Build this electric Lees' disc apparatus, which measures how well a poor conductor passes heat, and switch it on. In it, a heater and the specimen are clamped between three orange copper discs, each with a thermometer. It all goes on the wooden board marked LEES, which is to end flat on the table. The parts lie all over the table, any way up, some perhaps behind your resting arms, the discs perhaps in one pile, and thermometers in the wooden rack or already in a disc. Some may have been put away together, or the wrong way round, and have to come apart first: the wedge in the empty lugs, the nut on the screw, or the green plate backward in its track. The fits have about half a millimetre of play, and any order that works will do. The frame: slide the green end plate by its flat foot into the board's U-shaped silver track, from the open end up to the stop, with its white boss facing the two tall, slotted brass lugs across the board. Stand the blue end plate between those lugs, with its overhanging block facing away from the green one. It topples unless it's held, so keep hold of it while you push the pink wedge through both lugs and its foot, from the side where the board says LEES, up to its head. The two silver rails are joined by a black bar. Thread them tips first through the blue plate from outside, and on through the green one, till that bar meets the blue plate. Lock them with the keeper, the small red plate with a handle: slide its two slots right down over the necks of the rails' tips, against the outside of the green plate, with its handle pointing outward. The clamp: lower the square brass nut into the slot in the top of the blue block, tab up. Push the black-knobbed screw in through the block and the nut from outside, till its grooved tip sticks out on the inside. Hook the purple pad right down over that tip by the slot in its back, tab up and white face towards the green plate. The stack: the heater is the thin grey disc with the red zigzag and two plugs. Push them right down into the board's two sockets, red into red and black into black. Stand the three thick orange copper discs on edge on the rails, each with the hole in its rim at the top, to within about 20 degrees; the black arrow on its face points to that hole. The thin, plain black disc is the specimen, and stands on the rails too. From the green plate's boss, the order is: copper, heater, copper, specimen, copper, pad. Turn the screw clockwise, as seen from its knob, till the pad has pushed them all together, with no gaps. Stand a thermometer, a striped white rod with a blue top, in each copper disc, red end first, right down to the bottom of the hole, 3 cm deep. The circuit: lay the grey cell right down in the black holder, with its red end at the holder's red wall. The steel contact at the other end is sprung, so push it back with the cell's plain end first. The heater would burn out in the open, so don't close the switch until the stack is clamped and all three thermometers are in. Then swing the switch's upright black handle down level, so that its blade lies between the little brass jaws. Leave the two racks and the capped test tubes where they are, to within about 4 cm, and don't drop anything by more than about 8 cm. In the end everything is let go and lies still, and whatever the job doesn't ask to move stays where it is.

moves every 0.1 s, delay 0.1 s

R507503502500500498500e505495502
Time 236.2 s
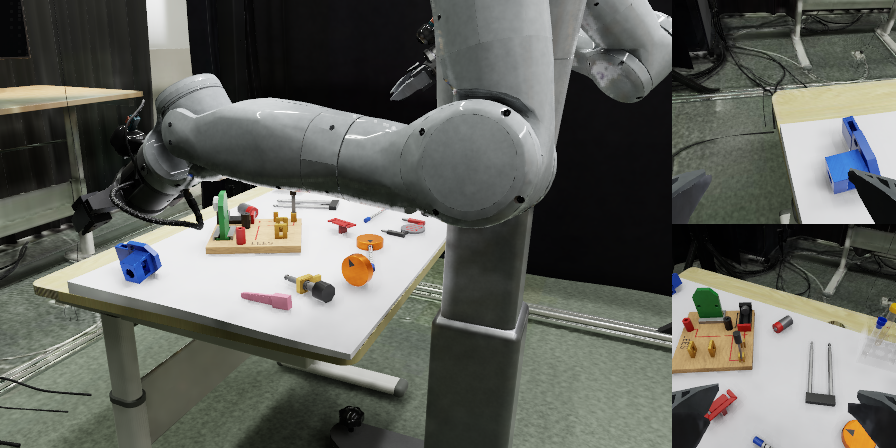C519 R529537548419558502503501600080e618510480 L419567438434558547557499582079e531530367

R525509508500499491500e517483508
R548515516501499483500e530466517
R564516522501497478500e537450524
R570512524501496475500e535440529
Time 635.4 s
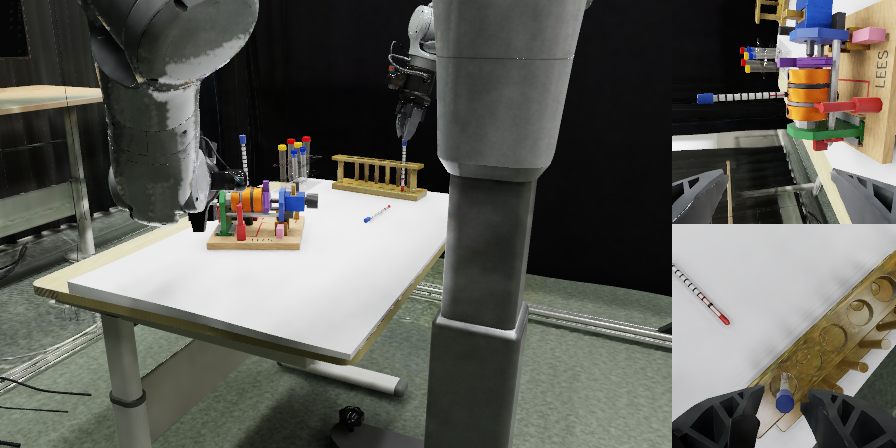C519 R540566586475597492474502597027e604481534 L448563479503526597501597474059e468495358

R498504500
R499502501
hold
R500500501500500500495
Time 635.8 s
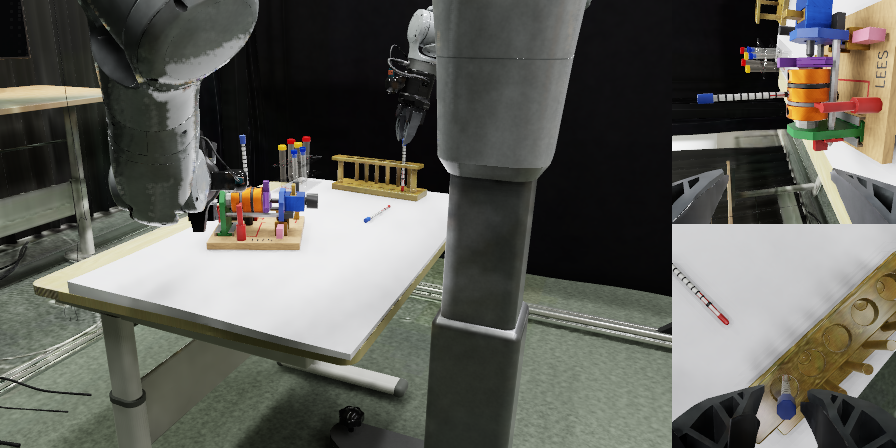C519 R539567586475597492474502597027e604481535 L448563479503526597501597474059e468495358

R500500501500500500495
R500500501500500500490
R499500500500500500490
R499500500500500500490
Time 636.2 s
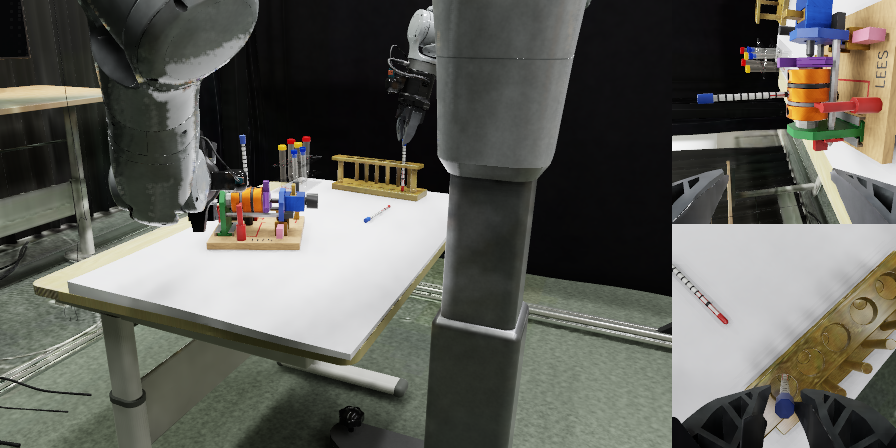C519 R540567586475597492474502597016e604481535 L448563479503526597501597474059e468495358

R500500500500500500492
R500500500501500500494
R500500500501500500495
R499500500500500500495
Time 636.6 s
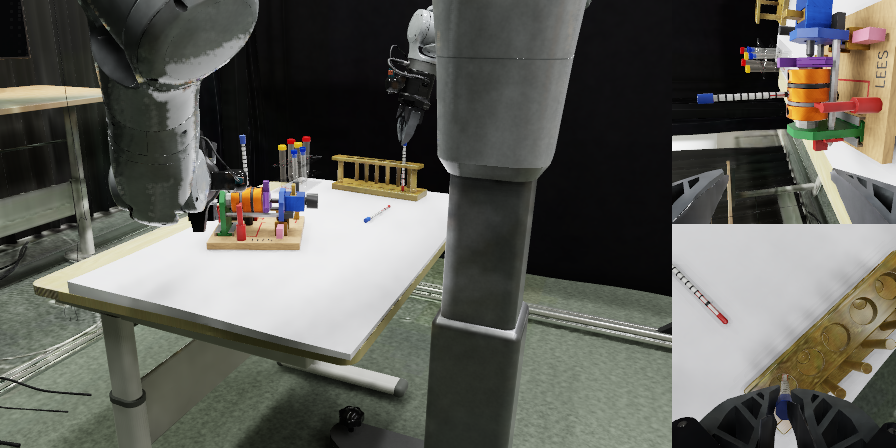C519 R540567586475597492474501597009e604481535 L448563479503526597501597474059e468495358

R499500501500500500495
R500497501500500500505
R500493500
R500488500
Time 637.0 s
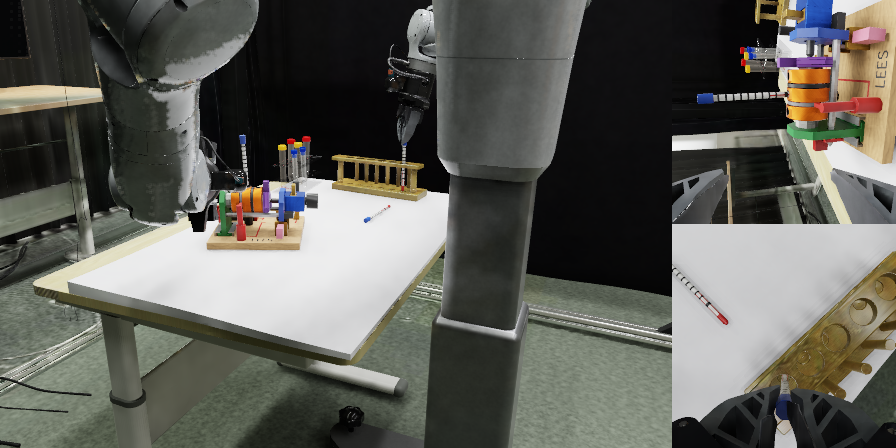C519 R540566586475597492474502597009e604480534 L448563479503526597501597474059e468495358

R500486500
R500481501
R499477501
R499475501
